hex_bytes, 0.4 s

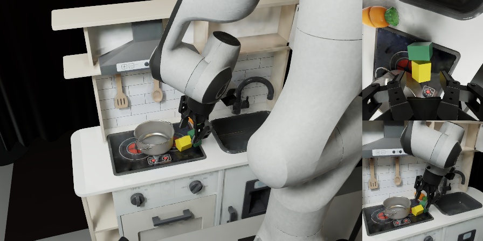R 21 665 841, -25 96 15, 52 26 -81, 54. Camera 738, 0 60 80, 100 1 0

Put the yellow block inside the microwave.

80580E8D47FC7E07E65C6
